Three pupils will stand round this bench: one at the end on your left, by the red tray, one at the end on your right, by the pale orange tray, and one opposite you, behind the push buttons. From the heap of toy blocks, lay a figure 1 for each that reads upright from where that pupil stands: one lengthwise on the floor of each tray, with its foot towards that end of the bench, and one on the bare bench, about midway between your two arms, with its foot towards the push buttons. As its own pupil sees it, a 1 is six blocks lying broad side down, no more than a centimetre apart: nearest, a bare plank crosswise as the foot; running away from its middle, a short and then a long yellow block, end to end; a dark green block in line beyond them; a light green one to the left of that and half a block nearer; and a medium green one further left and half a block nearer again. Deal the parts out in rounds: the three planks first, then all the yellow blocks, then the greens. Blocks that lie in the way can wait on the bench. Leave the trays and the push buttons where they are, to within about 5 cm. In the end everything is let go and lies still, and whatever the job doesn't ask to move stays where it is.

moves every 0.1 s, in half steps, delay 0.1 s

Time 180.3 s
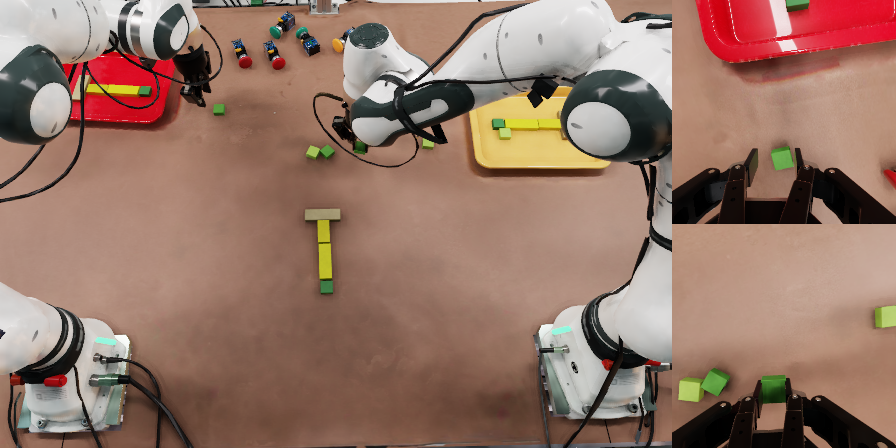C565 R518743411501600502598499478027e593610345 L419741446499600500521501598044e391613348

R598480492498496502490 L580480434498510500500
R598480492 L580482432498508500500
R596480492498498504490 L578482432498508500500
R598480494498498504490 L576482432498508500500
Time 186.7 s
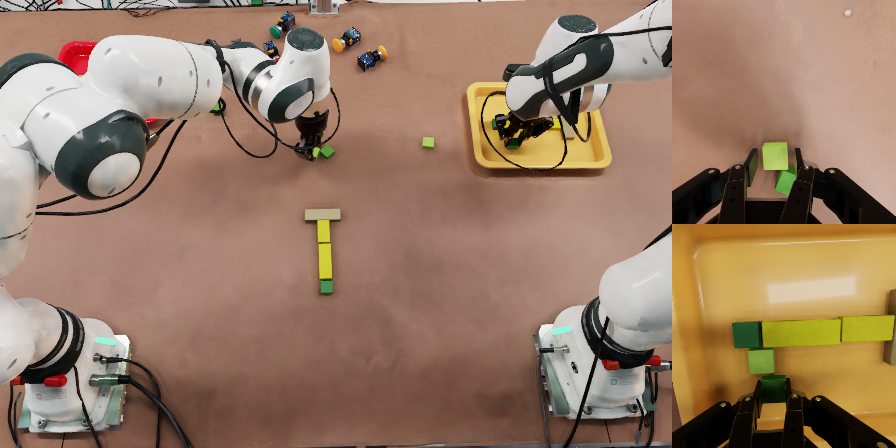C565 R610751418500600495600500497027e624598343 L485752414499600500542501591044e415624341

L502504498
L502504498
R496500502500498500517 L502504498
R496500500500498500517 L502502498
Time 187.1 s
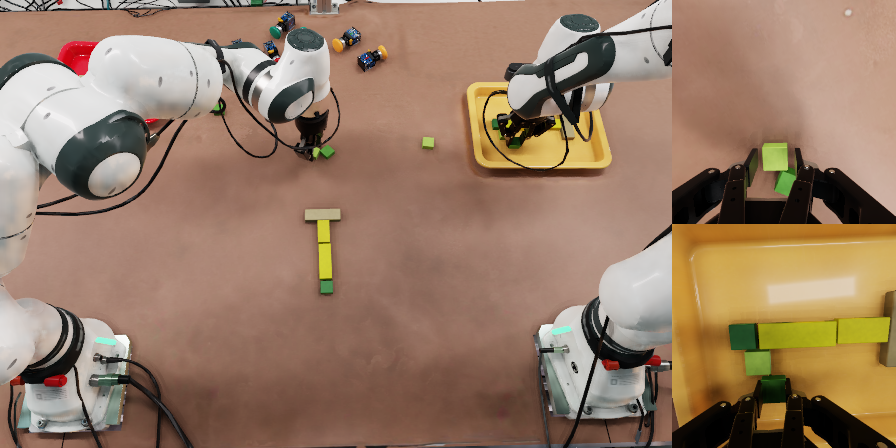C565 R611751419500600495600500497031e624598343 L485753414499600500542501591044e415624341

R496500500500500500517 L502500496498498498460
R498500500500500500510 L502498496498500498460
R498486490498500498500 L502498496498500498460
R498474482494500498500 L502498496498500498473
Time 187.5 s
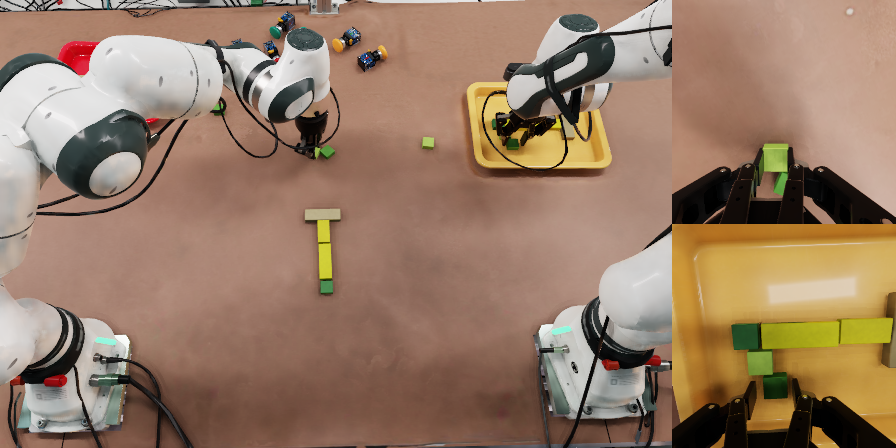C565 R610751418499600495600500497044e624598343 L485753414499600499541501591027e415624341

R480454484494502498500 L496484494498500500473
R460436485 L492470492496502502473
R438430495500506498500 L478448500
R420430498504508498500 L466428507
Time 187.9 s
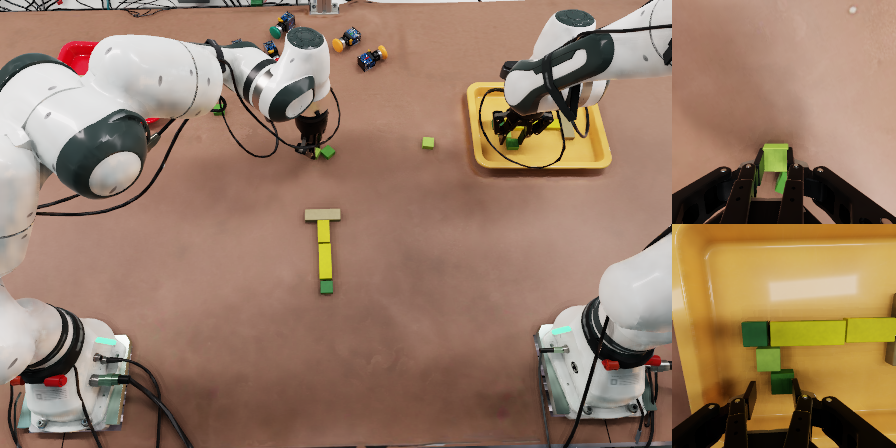C565 R606747419499600493600501498044e623598342 L485752414499600498541503591027e414623341

R438446495504508498500 L466434507
R434458493504510496500 L448442517502508500490
R432464494504510496500 L433454523502514498490
R422468494504512496500 L415468528502520498490
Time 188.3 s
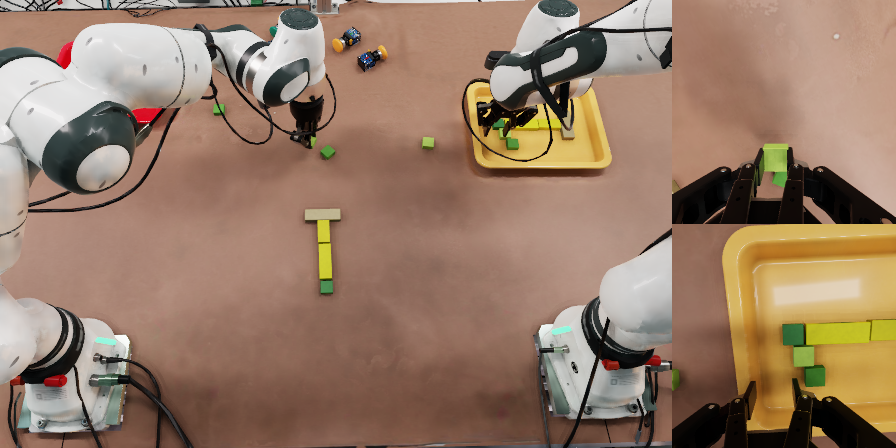C565 R594742420498600496600502496044e620596339 L481744418499600498541502591027e411620341

R412470494502512496500 L403476530502524500490
R412472494502510496500 L397482530504528500490
R414476494502510494500 L399484528504532500490
R416480496502510494500 L399486526504534500490
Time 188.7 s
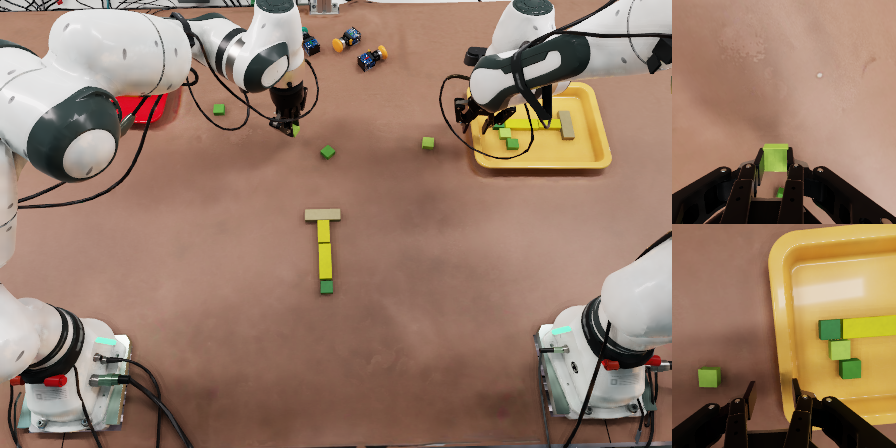C565 R580739420497600499600503492044e617597339 L469742425500600497551502586027e406618343

R416484498500510494500 L401488526506534500490
R416488500500510494500 L401488526506534500490
R416490504500510492500 L401488526506536500490
R430494506500508492500 L401488526506536500490
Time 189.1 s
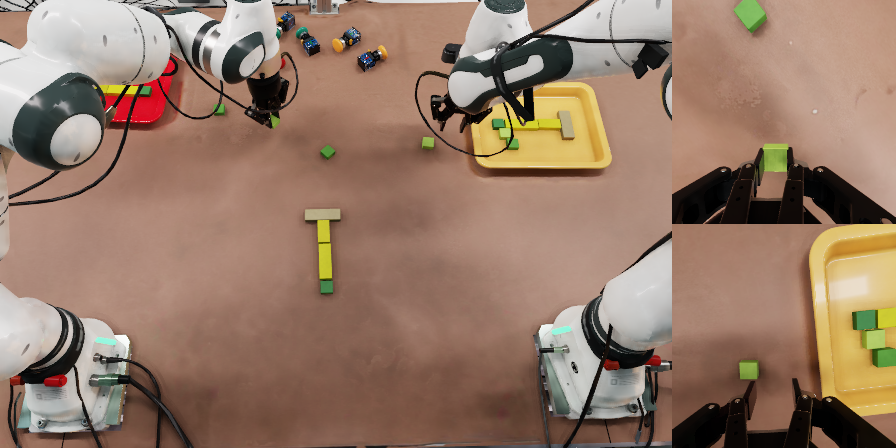C565 R564736420497600500599503488044e613598339 L455742432500600498564502577027e400616346

R442496505500506492500 L401486526506536500490
R468498505500504492500 L403486526506536502490
R490498504500504492500 L403486526506536502490
R504498502500504492500 L403488526506538502490
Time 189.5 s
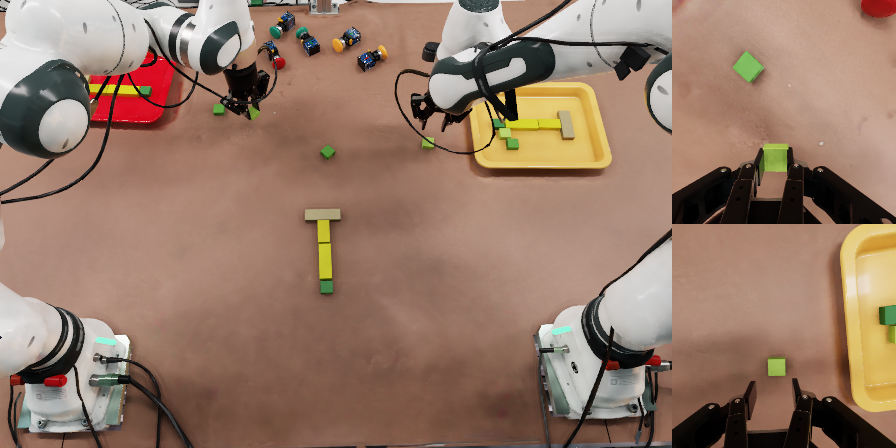C565 R557736421497600500599503487044e611599340 L442742439501600498574501567027e395616348

R508498502500504492500 L405488526506538502490
R510498500500504492500 L405488526506538502490
R510496500500504492500 L405488526508536502490
R506498500500502494500 L405488526508536502490
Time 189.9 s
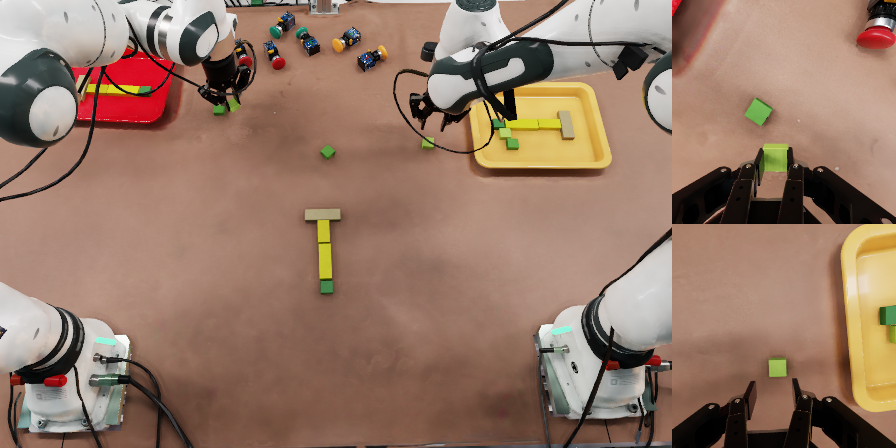C565 R558736421498600500599502486044e610599340 L430742444501600498583500556027e391615350

R504498500 L405488526506536504490
L407488526506538504490
L407488526506538504490
L409486530506538504490
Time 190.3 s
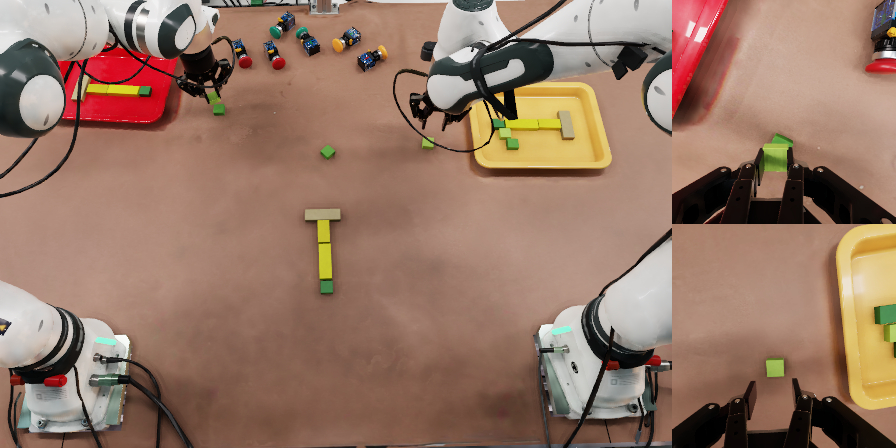C565 R558736421500600500599500486044e610599340 L417742450501600499590499543027e385615352

L411486534506536504490
L411486538506536504490
L413488540506536504490
L413492542506536504490
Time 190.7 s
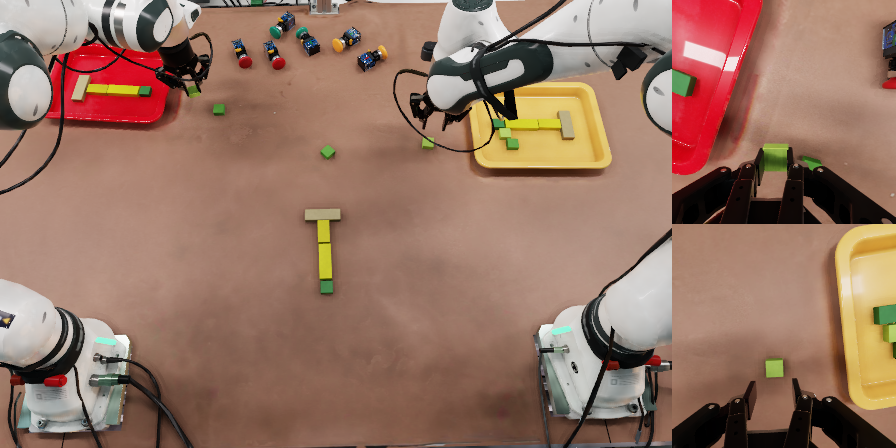C565 R558736421500600500599500486044e610599340 L404741455502600500596498530027e380616354

L413496544506538504490
L415500546504538504490
L415502548504538504490
L415504548504536506490
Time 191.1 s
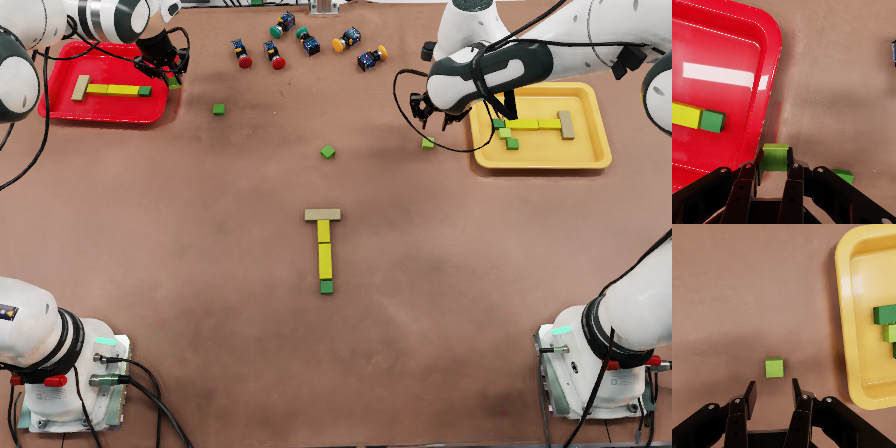C565 R558736421500600500599500486044e610599340 L390740462503600502599497513027e374617356

L413506548502534506490
L415506548502532506490
L419506546502528506490
L439506537502522506490
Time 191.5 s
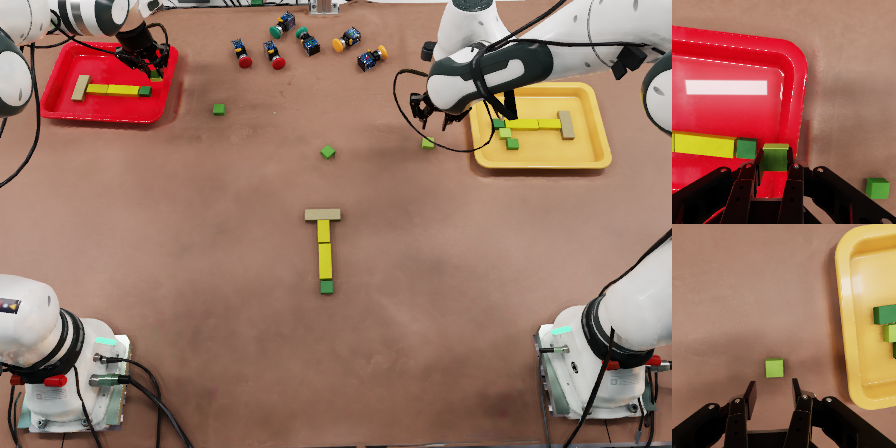C565 R558736421500600500599500486044e610599340 L378740468503600502600497501027e370620359

L449512531502516506490
L459514527500514506490
L461514525500514506490
L463512523500512506490
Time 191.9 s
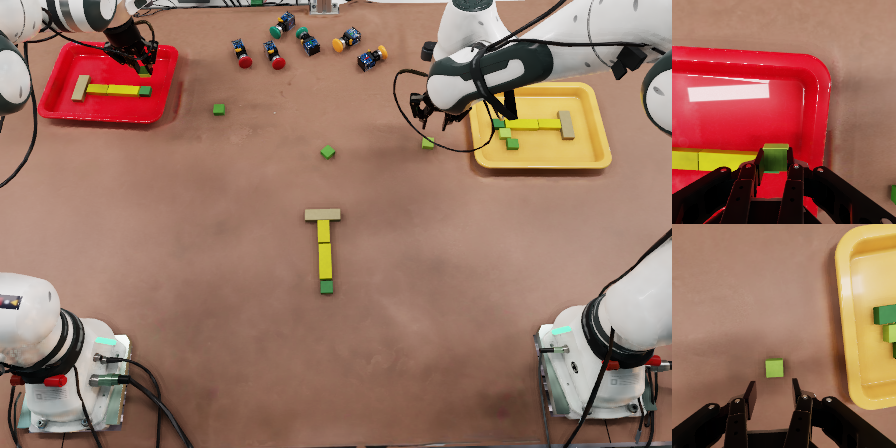C565 R558736421500600500599500486044e610599340 L372742471503600502600497498027e367623361

L468510519502510506490
L476512513502510506490
L484516510502510506490
L488518508502510506490
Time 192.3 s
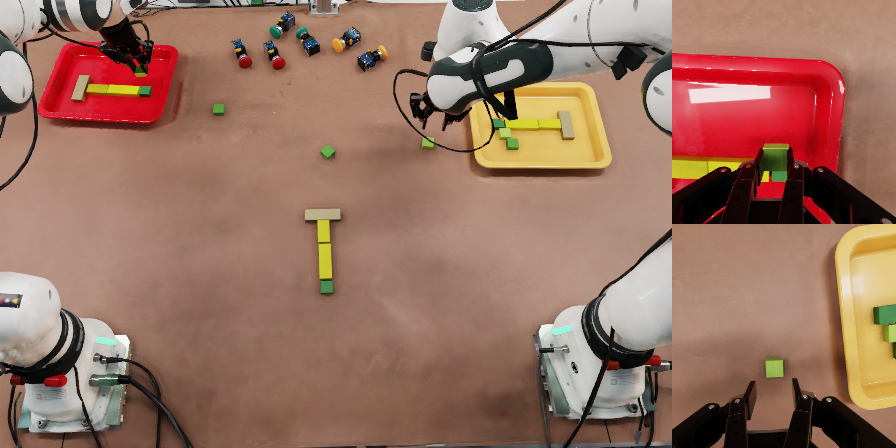C565 R558736421500600500599500486044e610599340 L369743472503600502600497497027e366625362

L490520510502508506490
L488522510502508506490
L488516512502508506490
L488510512504508506490
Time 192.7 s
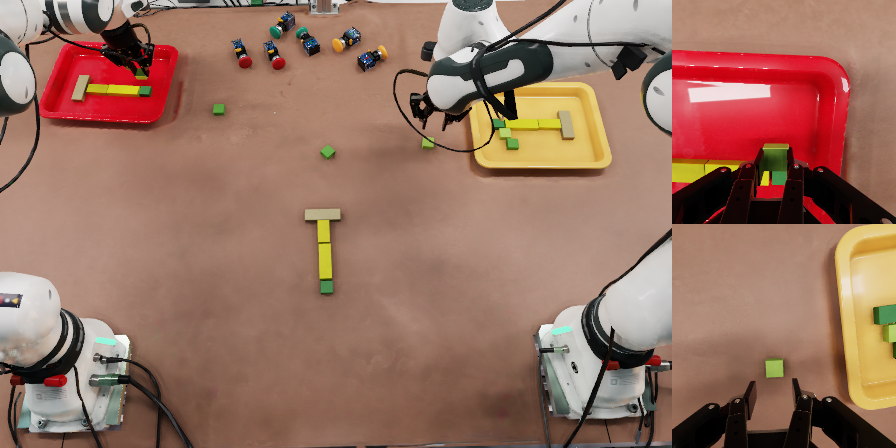C565 R558736421500600500599500486044e610599340 L369746472503600501600497497027e366627363

L488506512504508506490
L490502510504508506490
L490500510504508506490
L490502510504508506490
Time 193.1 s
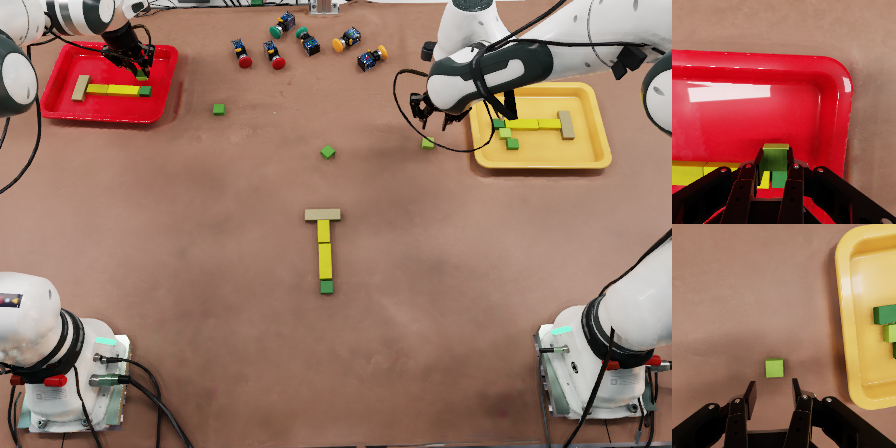C565 R558736421500600500599500486044e610599340 L369746472502600501600498496027e366627364

L492502508504508504490
L496502506502506502490
L498502502
hold
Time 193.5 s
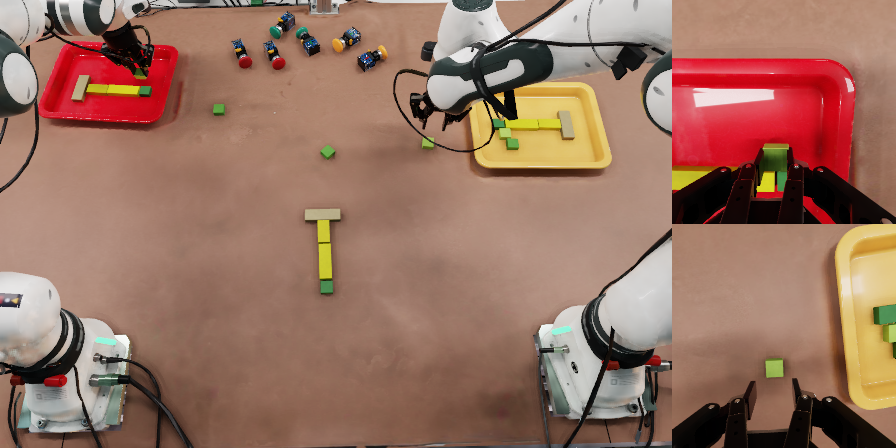C565 R558736421500600500599500486044e610599340 L368747473500600503600500493027e366628364

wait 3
R496510502 L500504498494500500490
R494522506502500502500 L500506498488498502490
R494548506 L500512494486498502490
R492576506 L500516494488498502490
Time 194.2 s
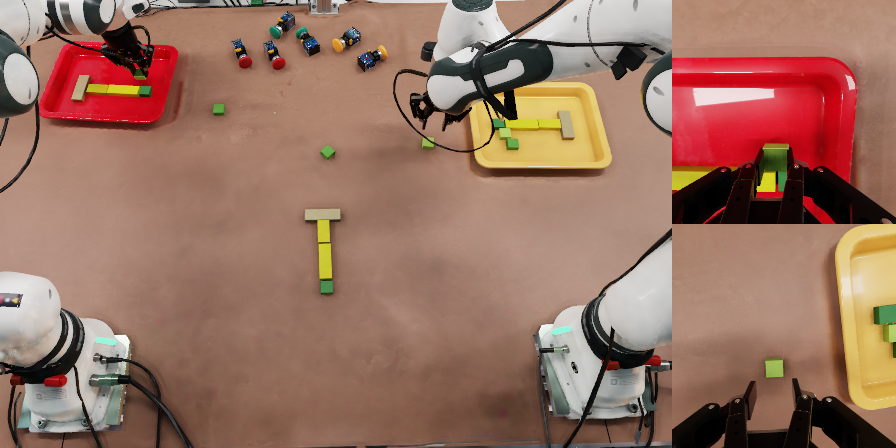C565 R558737421500600500599500486044e610600341 L368747473500600499600500493027e366629365

R494586506 L502520492490498502490
R494586506 L502522486492500502490
R496570508 L502516486492500500490
R496552510 L502512486494498500490
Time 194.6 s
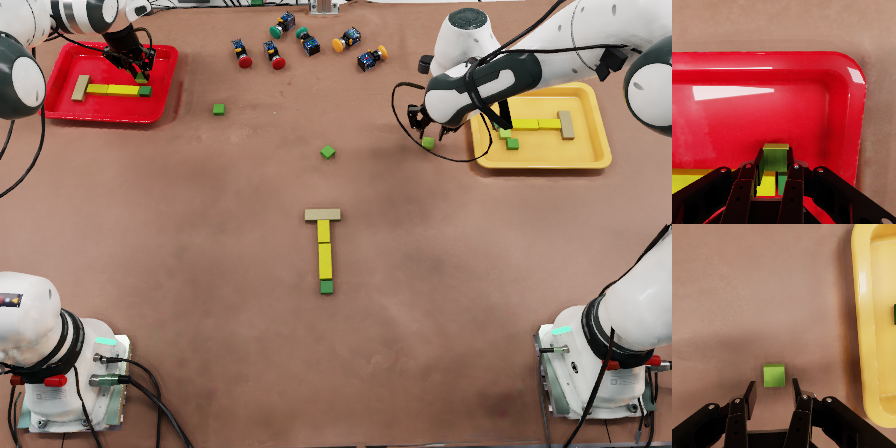C565 R558748420499600499599500487044e608603346 L368751472500600496600500493027e366632366

R496534510500502500500 L502504488
R498524508 L502500490
R496516510 L502498492
R496514510 L502496492
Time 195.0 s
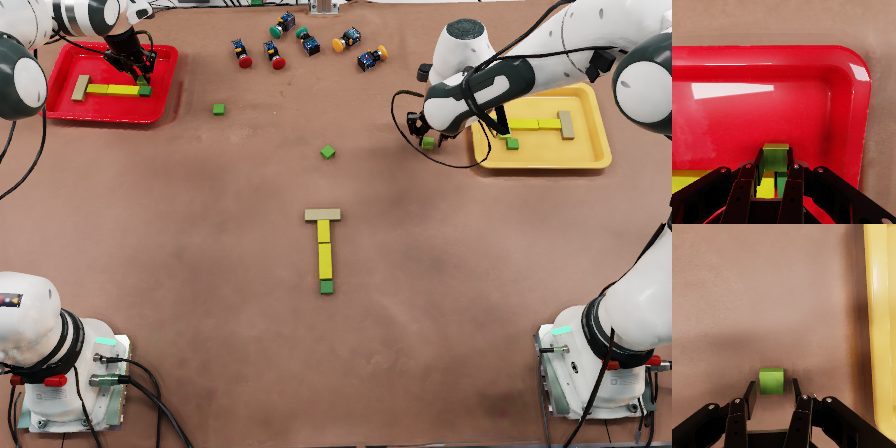C565 R558751419500600498599500487044e607605348 L368752472500600496600500493027e366632366

R496512510 L502496492
R496512512 L502496492
R496512512 L502496496
R496512512 L502498496
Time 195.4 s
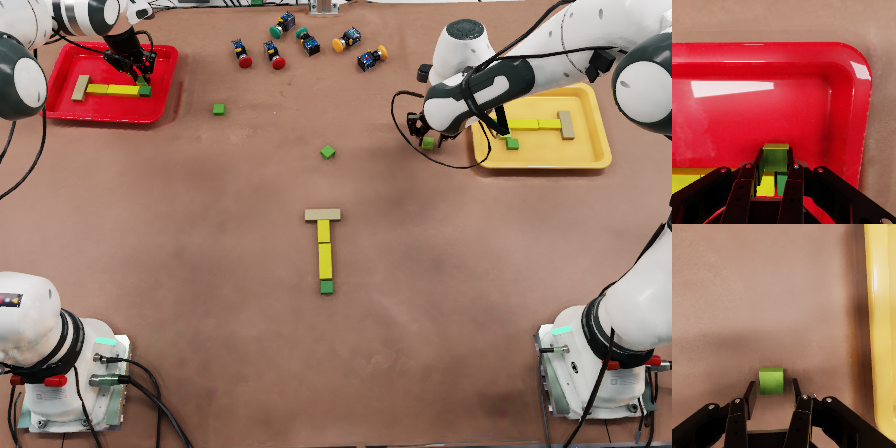C565 R558752419500600498599500487044e607606348 L368751471500600495600500493027e366632366

R496510510 L502498498500498500517
R496508508 L502498498500498500517
R498504506500502500460 L502498498500498500517
R498500502500502500460 L502496498500498500510
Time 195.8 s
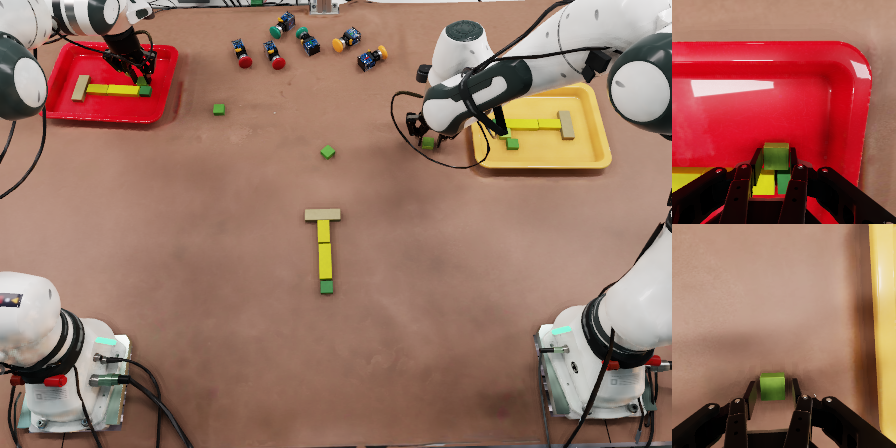C565 R558753420499600499599501487035e607607349 L368751471500600494600500493044e366632366

R500496502500502500460 L504482498
R500496498500502500473 L504466496
R504482492498502498473 L522448486
R506470488496500498473 L541434477
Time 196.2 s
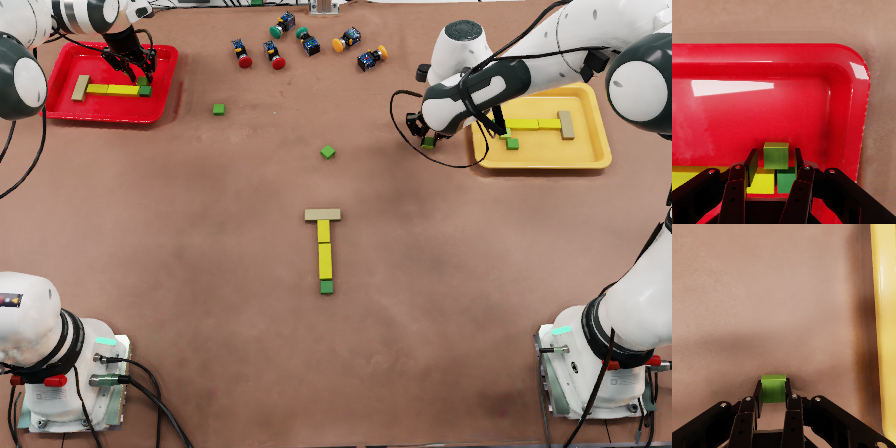C565 R558753421499600499599501486027e606607349 L368749472500600495600500494044e367631366

R497452470 L565438465
R487436452496496498490 L579448454500496500500
R472434429498488498490 L585464444502494500500
R462440413498482500490 L583476438502494500500
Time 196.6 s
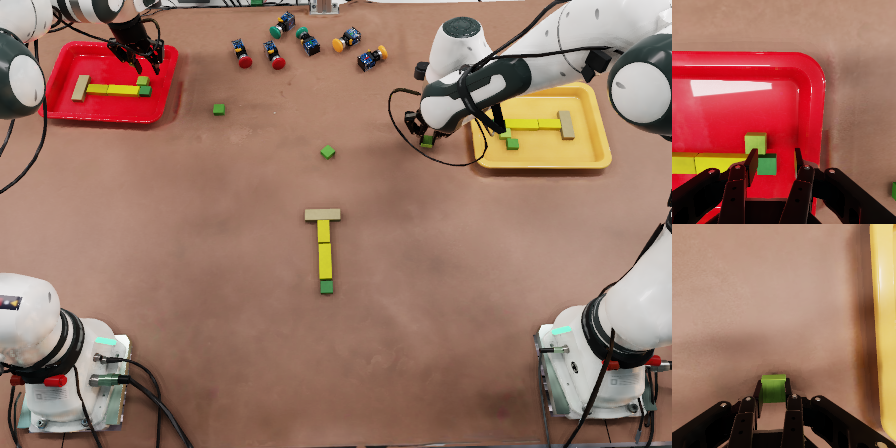C565 R555749419499600499599500488027e606605347 L379741469500600495600500495044e370626363

R462454399500470500490 L581484440504494500500
R466466395500462500490 L577486442504494500500
R470474397500452500490 L577488442504494500500
R472478401500446500490 L577488444506494500500
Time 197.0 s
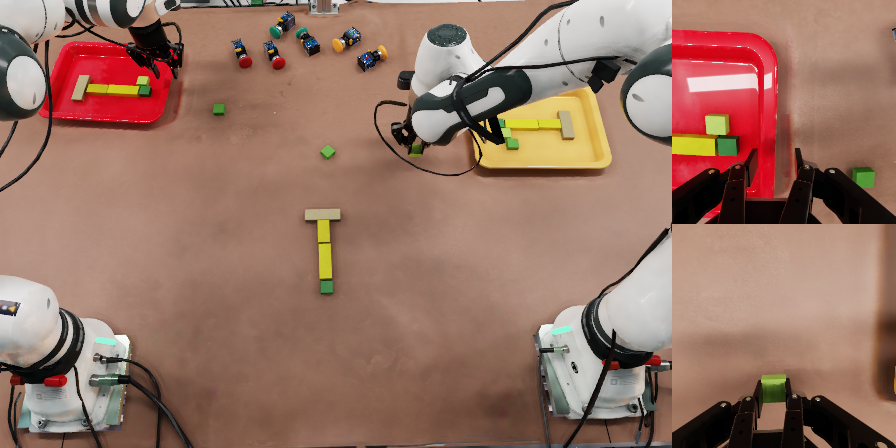C565 R545746405500600498600500506027e605601341 L394739462500600495600500498044e375621359

R472480405502444500490 L577486444506494500500
R472480407502444500490 L577486444506494500500
R470480407502444502490 L577484446506496500500
R472480407502442502490 L575484446506496500500
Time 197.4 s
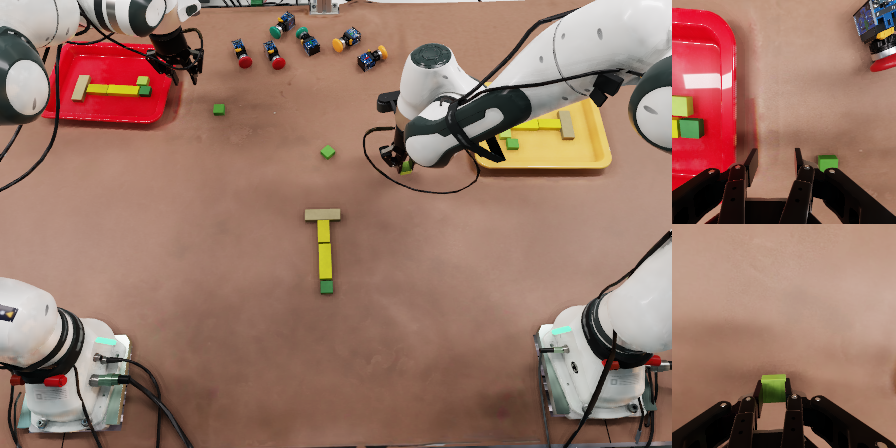C565 R538746393500600498595501532027e604600338 L408738457500600497600500501044e380617356

R472480407502442502490 L575486448506496500500
R474480409502442500490 L573486448506496502500
R474480409502442500490 L561488453506496502500
R472480411504442500490 L549488459506498502500
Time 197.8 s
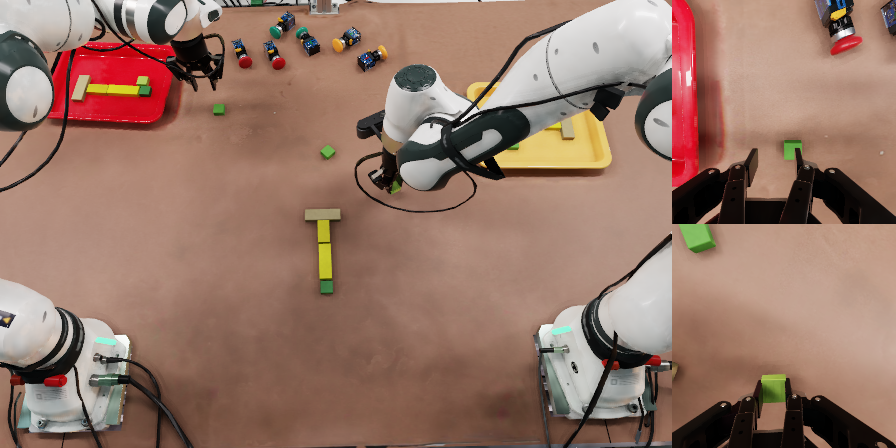C565 R530745380500600498583501556027e602599335 L421737451501600498600499504044e383615353

R474480411504442500490 L523490471
R474482411504444500490 L502492480
R474482413502444500490 L488494488
R474482413502442500490 L486494490
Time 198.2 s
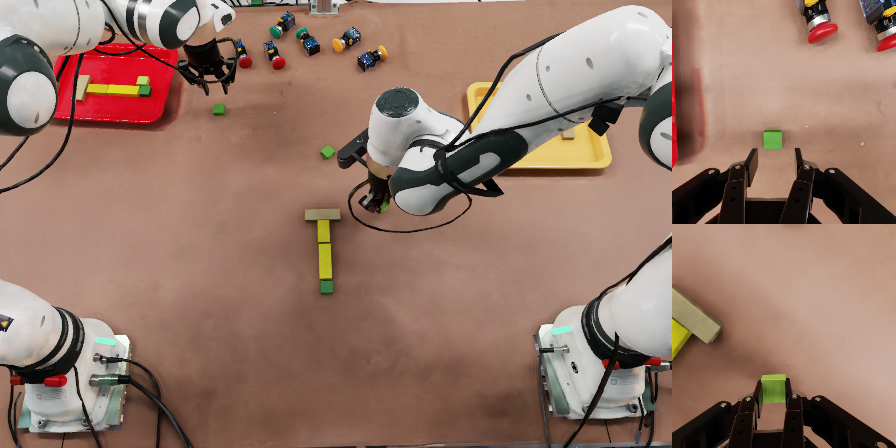C565 R523745368500600499565501576027e600598332 L424737449501600498600499504044e385614351

R474482415502442500490 L486494490
R476482417502442500490 L486494490
R476484417502442500490 L488496490
R476486417502442500490 L492498492
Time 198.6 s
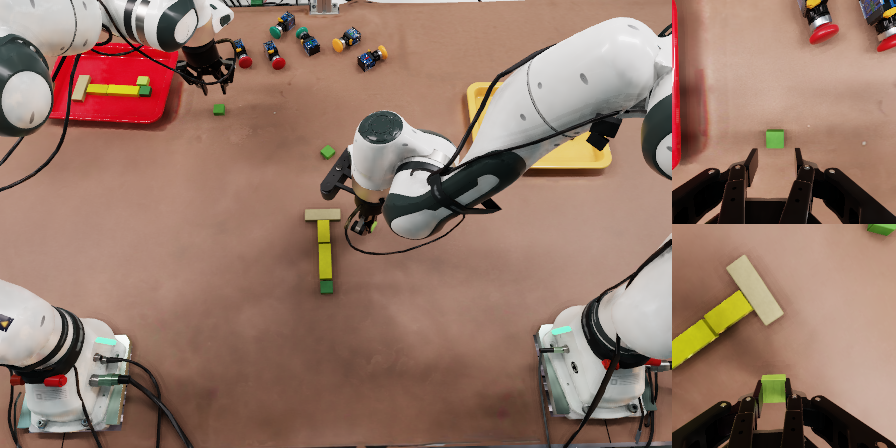C565 R516744357499600499545501589027e598598330 L423736448500600500600500504044e385613350

R474488417502442498490 L496502498
R474490417502442498490
R472494417500444498490 L502504504
R474498423500450496490 L502504504
